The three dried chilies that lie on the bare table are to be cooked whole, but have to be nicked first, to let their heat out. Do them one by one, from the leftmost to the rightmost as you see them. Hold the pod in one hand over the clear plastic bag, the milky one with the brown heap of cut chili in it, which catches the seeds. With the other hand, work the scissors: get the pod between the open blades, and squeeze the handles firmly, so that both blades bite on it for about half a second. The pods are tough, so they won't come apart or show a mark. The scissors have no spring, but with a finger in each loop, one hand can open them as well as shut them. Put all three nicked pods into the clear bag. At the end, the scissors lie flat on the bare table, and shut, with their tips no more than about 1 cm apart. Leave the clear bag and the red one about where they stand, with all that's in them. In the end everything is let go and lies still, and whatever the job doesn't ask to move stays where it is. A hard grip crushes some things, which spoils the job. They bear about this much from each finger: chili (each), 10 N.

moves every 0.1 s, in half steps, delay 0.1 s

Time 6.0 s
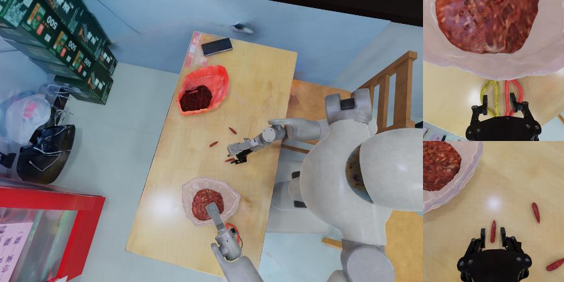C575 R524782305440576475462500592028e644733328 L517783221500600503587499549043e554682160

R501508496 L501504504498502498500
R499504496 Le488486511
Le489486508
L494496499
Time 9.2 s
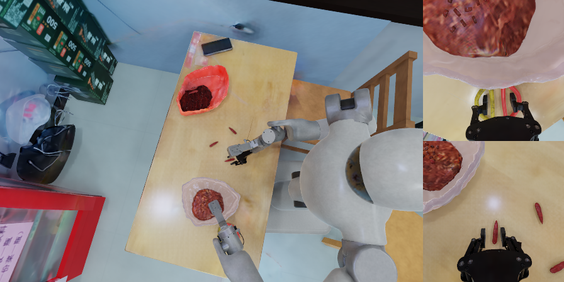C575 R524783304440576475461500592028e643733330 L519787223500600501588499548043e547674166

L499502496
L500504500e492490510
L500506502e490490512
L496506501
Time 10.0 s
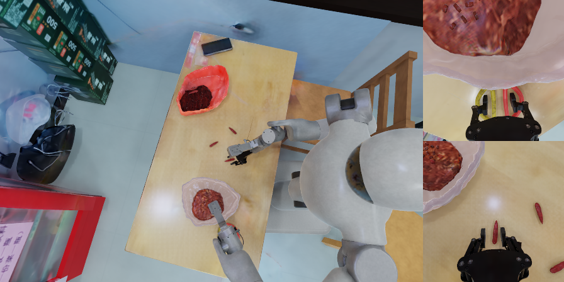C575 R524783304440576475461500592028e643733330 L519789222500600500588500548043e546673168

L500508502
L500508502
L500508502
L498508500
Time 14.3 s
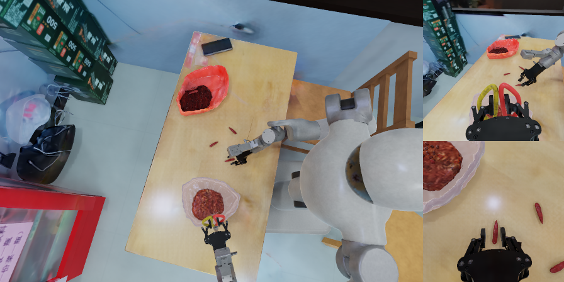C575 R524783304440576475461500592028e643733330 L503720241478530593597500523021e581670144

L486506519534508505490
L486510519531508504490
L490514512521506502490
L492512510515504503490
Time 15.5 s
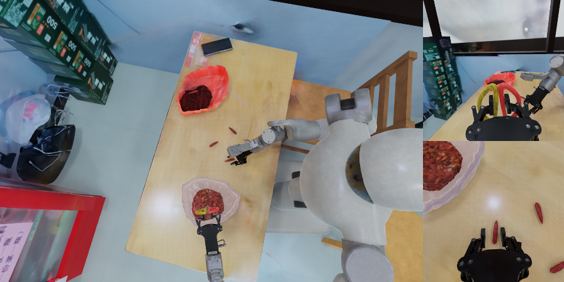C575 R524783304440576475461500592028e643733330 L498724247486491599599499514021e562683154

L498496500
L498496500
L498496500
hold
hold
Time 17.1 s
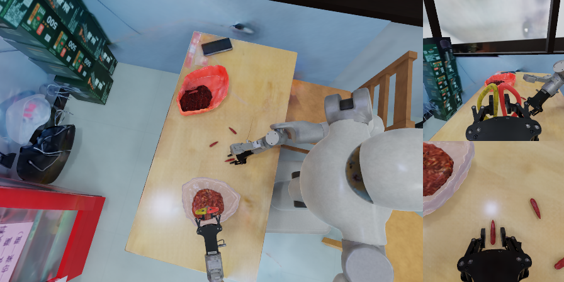C575 R524785306433571480471500596028e648730328 L498724247486490599599499514021e562683154

R504514501e498498531
R502514502
R500508500
R500506500
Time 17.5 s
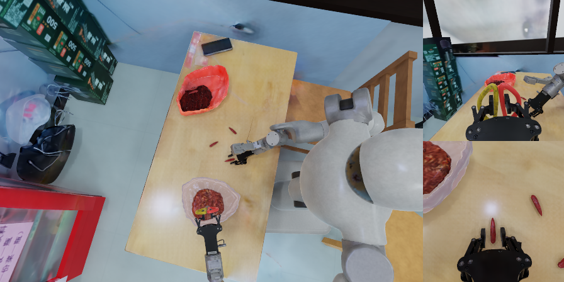C575 R525787306433571480472500596028e648730330 L498724247486490599599499514021e562683154

R502506500
R502506500e496500523
R502506500e495500527
R500506502
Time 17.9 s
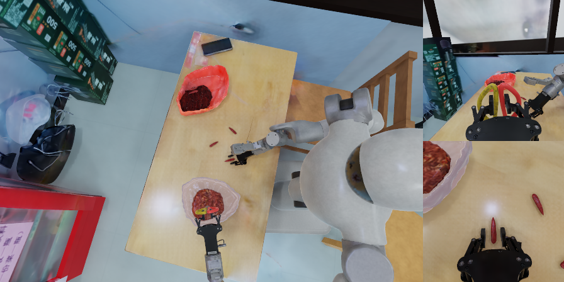C575 R525789306433571480472501596028e648730331 L498724247486490599599499514021e562683154

R500506502
R500506502
R500500500
hold
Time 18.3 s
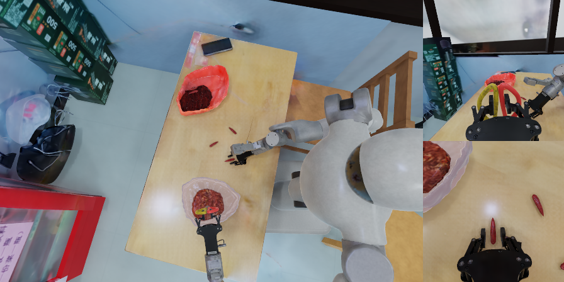C575 R524789306432571480472500596028e648730333 L498724247486490599599499514021e562683154

hold
hold
hold
R500502500500500500481 L500500500500500500540
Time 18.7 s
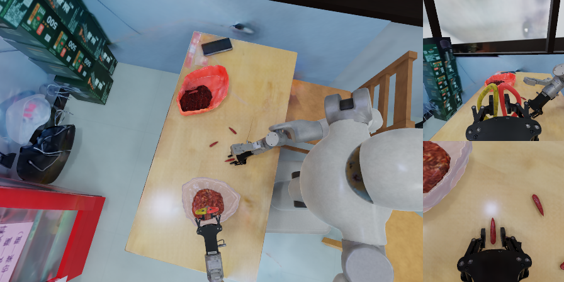C575 R524789306433571480472500596028e648730333 L498724247486490599599499514021e562683154

R500504500500500502481 L500500500500500500540
R500502500500500502488 L500500500500500500540
L500500500500500500524
L500500500500500500510
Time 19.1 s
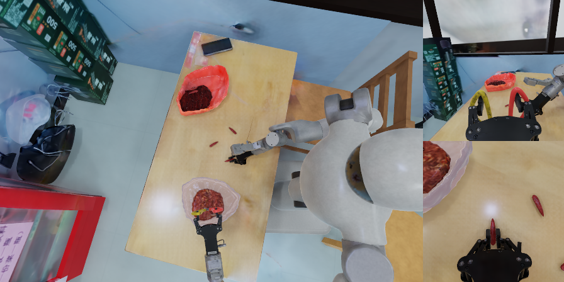C575 R524789306432570480472500596010e648730333 L498724247486490599599499514064e562683154

hold
hold
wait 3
R493460487498490500500
R485420475496480501500
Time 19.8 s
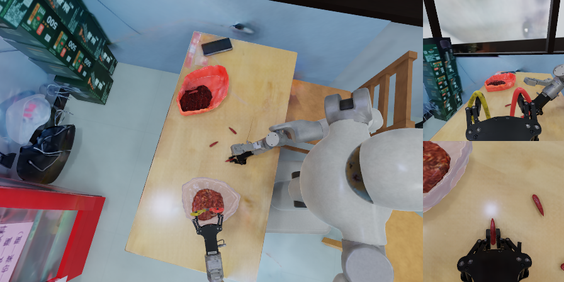C575 R525788305433571479471501596010e647730334 L498724247486490599599499514070e562683154

R469408466493470507500
R463422460494466509500
R462442465496464509500
R462450463496464509500
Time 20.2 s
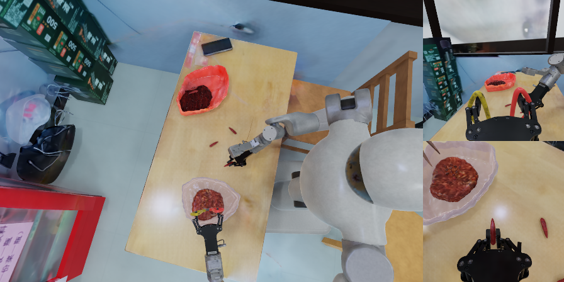C575 R521774297438568461451504587010e639733344 L498724247486490599599499514070e562683154

R463470469497464507500
R464482471495464507500
R462490473495464507500
R462494473495466507500
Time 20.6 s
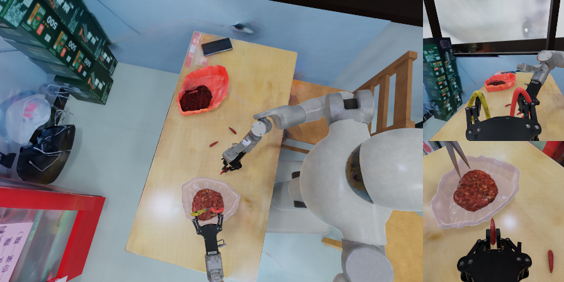C575 R515769288451564441427506568010e622734356 L498724247486490599599499514070e562683154

R460494473495466507500
R462494473495464505500
R460492473495464507500
R460490473495466507500
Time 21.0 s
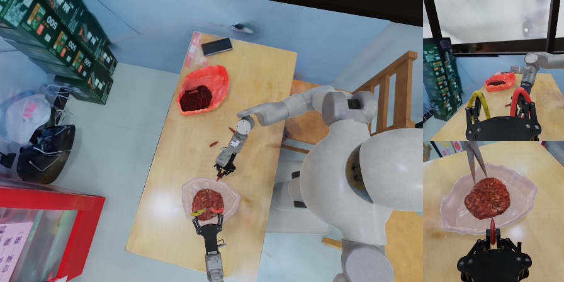C575 R510769283464560428413506549010e608734361 L498724247486490599599499514070e562683154

R462490471495466505500
R460490471493466507500
R459490469493466507500
R461490467493464505500
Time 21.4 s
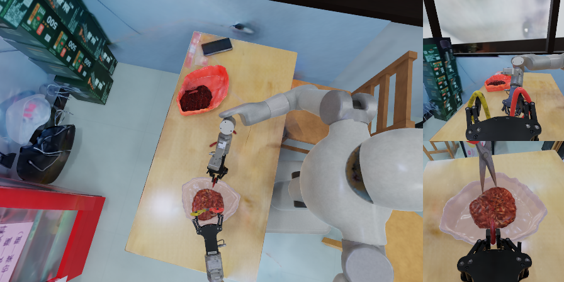C575 R503770276485555418402505521010e589732359 L498724247486490599599499514070e562683154

R462492455493464505500
R465494448493468507500
R478492462495480505500e436474484
R485496466498488502500e450474496
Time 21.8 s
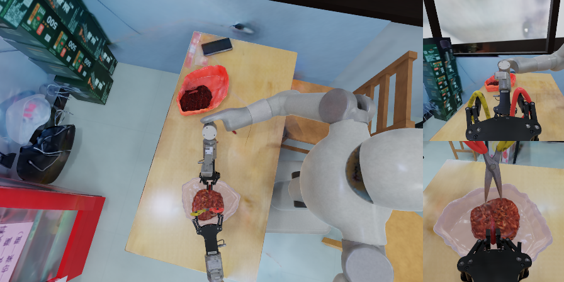C575 R499770268501551414400502501010e574730353 L498724247486490599599499514070e562683154

R487506474501488504500
R490500469496488503500
R494498471498490500500
R495498476498492502500e470480494
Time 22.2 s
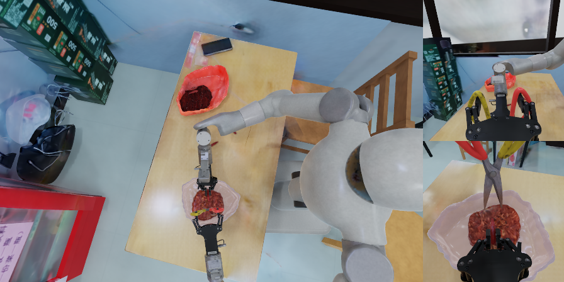C575 R498772263507551414400501493010e567727351 L498724247486490599599499514070e562683154

R496496478498494502500e472478502
R492500491500496502500
R492496491498496502500
R497496486
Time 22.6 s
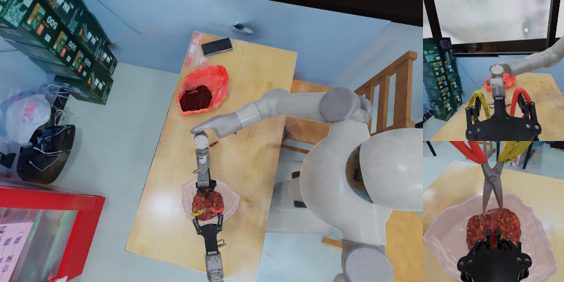C575 R497772260510550414401501489010e563724350 L498724247486490599599499514070e562683154

R497496486498494500500
R497498486498494500500e477480498
R496496489e479478506
R494496501
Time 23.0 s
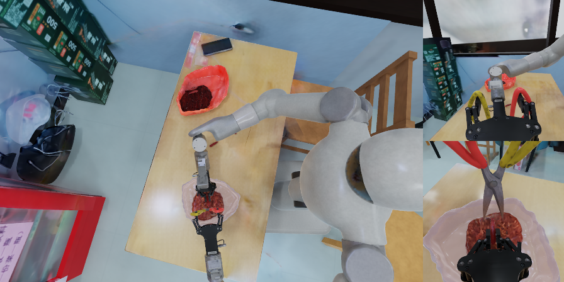C575 R497773257513549414401501486010e560722348 L498724247486490599599499514070e562683154

R496494501
R498494498
R498496498
R498496498
R500496498
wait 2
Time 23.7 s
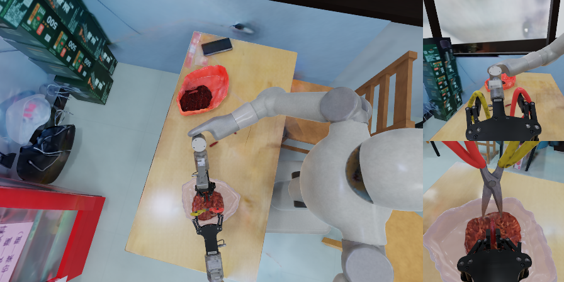C575 R497772258512550414401500486010e559721349 L498724247486490599599499514070e562683154

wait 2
R500498490
R502496479
R504496481
R505496485
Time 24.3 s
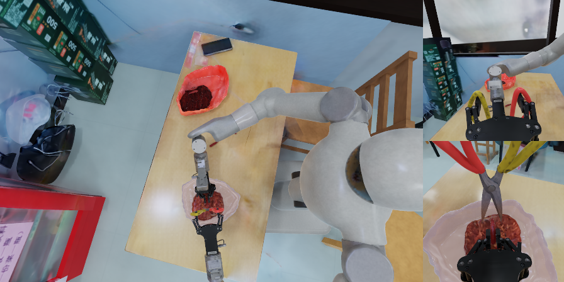C575 R497772255512549414401500486010e559721348 L498724247486490599599499514070e562683154

R503496485e491488504
R505496483e489486504
R499498494
R500488498
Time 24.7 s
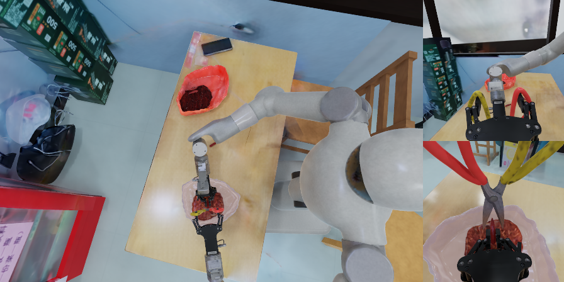C575 R498771252512549414401500486010e558720349 L498724247486490599599499514070e562683154

R499480496
R498484498
R498494500
hold
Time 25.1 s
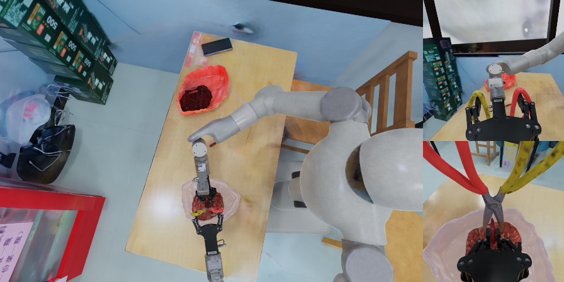C575 R498768252513549414401500486010e557719349 L498724247486490599599499514070e562683154

hold
hold
L500500500500500500460
L500500500500500500460
L500500500500500500460
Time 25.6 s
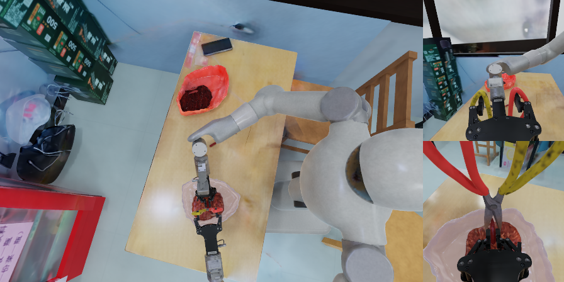C575 R497768252512550414401500486010e557719349 L498724247486490599599499514051e562683154

L500500500500500500460
L500500500500500500460
L500500500500500500460
L500500500500500500460
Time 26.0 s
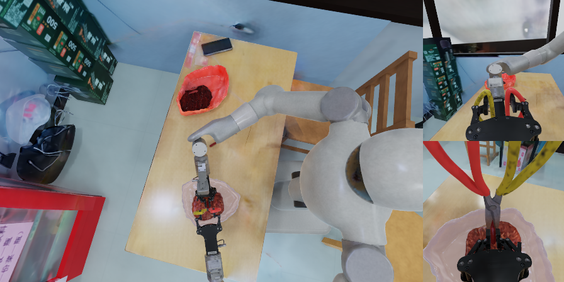C575 R497768252512549414401500486010e557719349 L498724247486490599599499514040e562683154

L500500500500500500461
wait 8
R500502500 L500500500500500500532
R500504500 L500500500500500500532
R495522517513500504500 L500500500500500500526
R494536530521500504500 L500500500500500500509
R492530532521500504500
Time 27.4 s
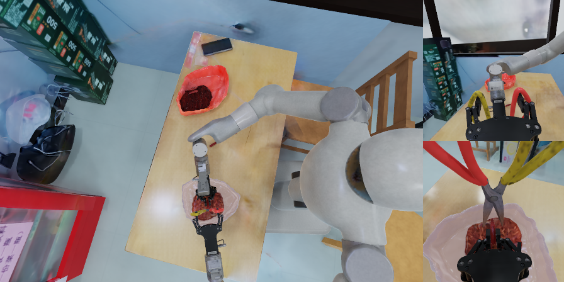C575 R497771254512555417401500486010e557719350 L498724247486490599599499514069e562683154

R494516520513500502500e488480511
R492514512511500502500e485480505
R487520515513500504500
R488518513511500502500
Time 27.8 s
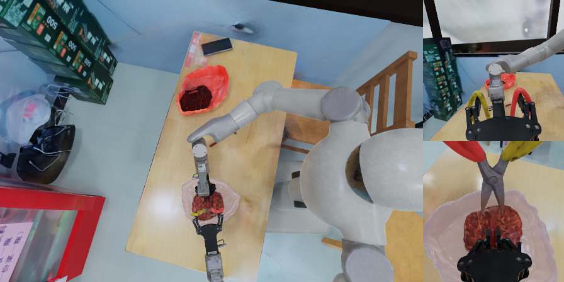C575 R496776258511563423401500486010e555716351 L498724247486490599599499514070e562683154

R493514505509500502500
R495510503507500503500
R496508503506500501500
R496506501
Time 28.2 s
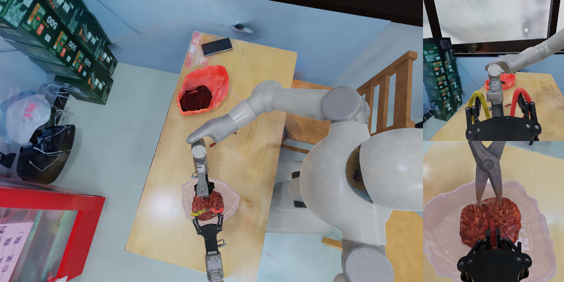C575 R495779260510568427401500486010e554715351 L498724247486490599599499514070e562683154

R494506501504498501500
R495508503506498501500e489488498
R496506503
R496502503
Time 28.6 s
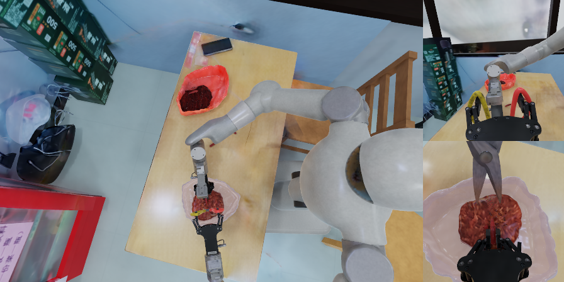C575 R495781261511570429401500485010e553714350 L498724247486490599599499514070e562683154

hold
hold
hold
R498498498500500502519
R498496498500500502519
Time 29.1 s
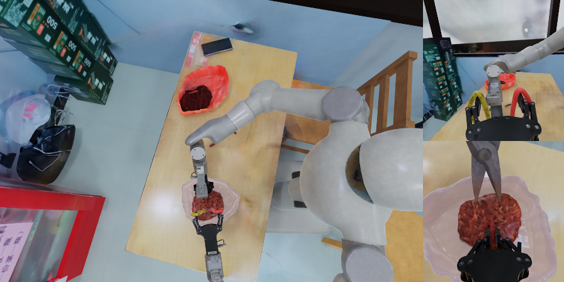C575 R494781261511570430401500485012e553713351 L498724247486490599599499514070e562683154

R496460523502502500513
R495424548
R492428563500514502500
R499454567500526502500
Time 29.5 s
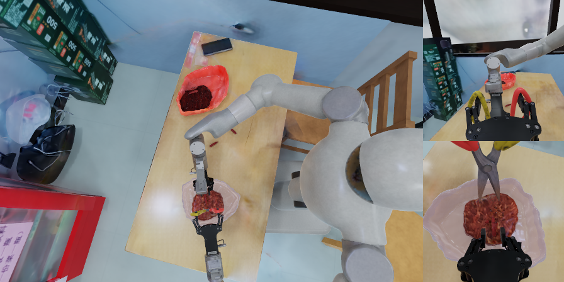C575 R494772266509571430401500488028e554710357 L498724247486490599599499514070e562683154

R508480551500520500500
R512496549500522500500
R513500553500530500500
R519506564500534500500
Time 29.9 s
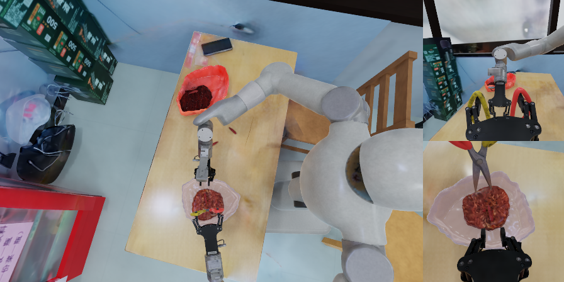C575 R494766278493571429400499509028e565709370 L498724247486490599599499514070e562683154

R521506563500534500500
R523508563502536498500
R521508563502536498500
R522508561500534498500
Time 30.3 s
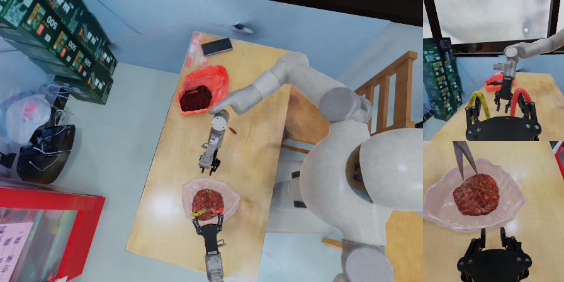C575 R496766289476570433405499532028e577708379 L498724247486490599599499514070e562683154

R523508563502534498500
R523510563502534498500
R523512563500534498500
R523526565502534498500e565490518
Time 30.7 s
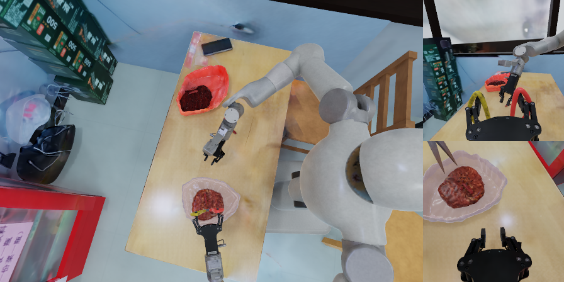C575 R499766303458570442419499558028e591705386 L498724247486490599599499514070e562683154

R523538565502532498500e560494513
R522532536499520496500
R520536537501518496500
R511534543500522500500
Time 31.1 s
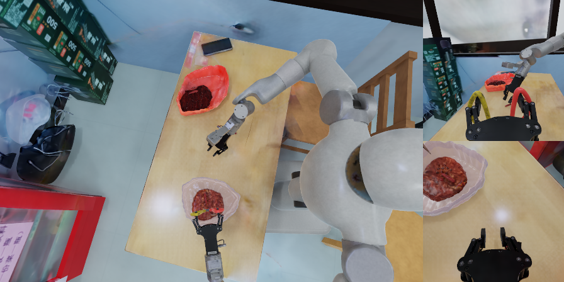C575 R501772312449570450430499571028e600703389 L498724247486490599599499514070e562683154

R515540544500520498500
R513526526502512498500
R509522523502510498500
R506518521500510500500
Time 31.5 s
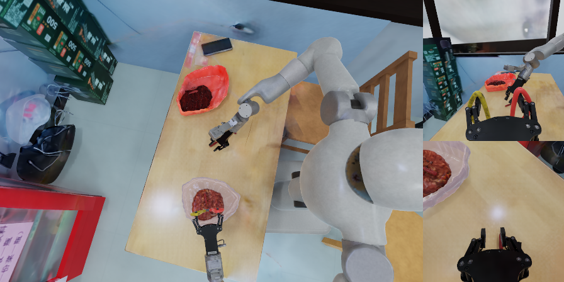C575 R503777319444570457439499579028e604702389 L498724247486490599599499514070e562683154

R507520525500512500500
R506518521500510498500
R506516517500506498500
R503512516502506500500
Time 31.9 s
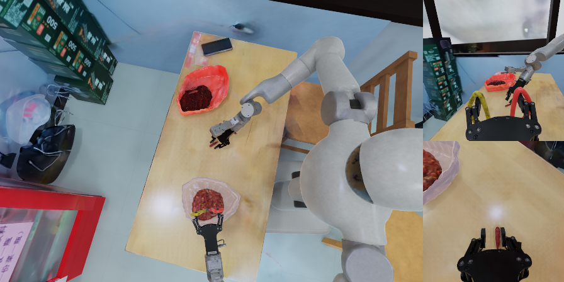C575 R504780322441570460444500583028e605702390 L498724247486490599599499514070e562683154

R503510514502506500500
R502508508
R502506508500504500500
R502508510
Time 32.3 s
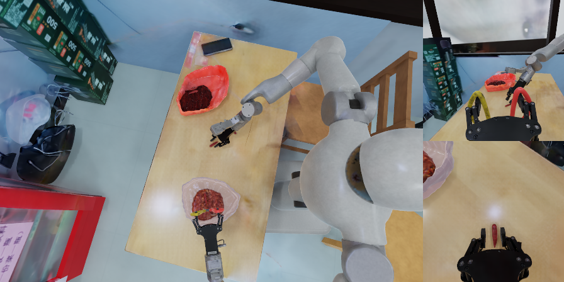C575 R504782325440571463447499585028e606702390 L498724247486490599599499514070e562683154

R504508507500504500500
R502506508
R501502504
hold
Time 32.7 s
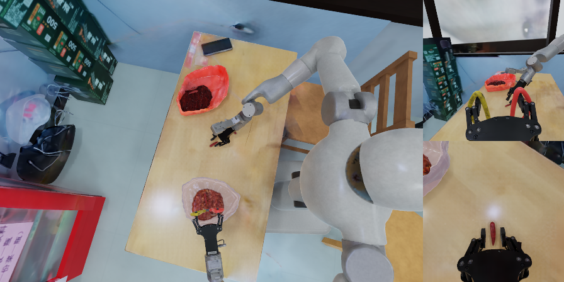C575 R505783326439571464449499586028e607702390 L498724247486490599599499514070e562683154

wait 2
R500506502
R502510502
R502512500500498500500
R504510497
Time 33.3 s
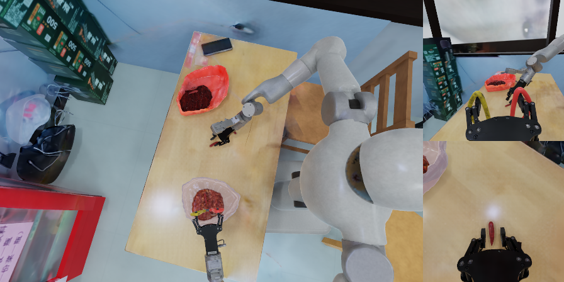C575 R505784326439571464449499586028e607702389 L498724247486490599599499514070e562683154

R502508498
R500508498498498500500
R502510498
R500508498
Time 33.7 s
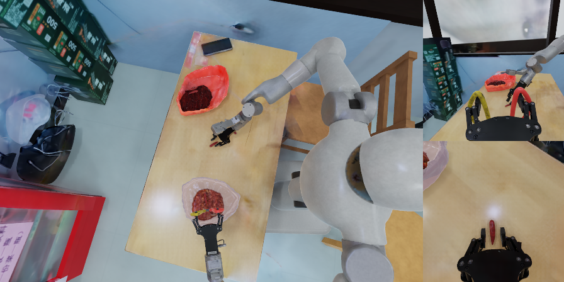C575 R505786326439570463448500585028e607703389 L498724247486490599599499514070e562683154

R499508496
R500510498
R500510498
R500508498
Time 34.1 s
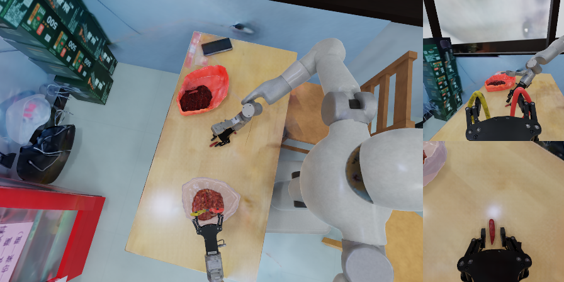C575 R505787327439570463448500585028e607704389 L498724247486490599599499514070e562683154

R499506496
R499506496
R499506496
R500506498
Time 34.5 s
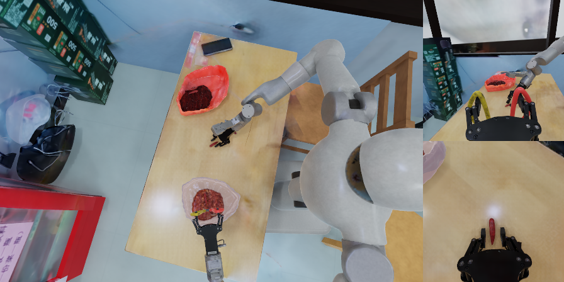C575 R505789327439570463448500585028e607705388 L498724247486490599599499514070e562683154

R500500500
R500500500
hold
hold
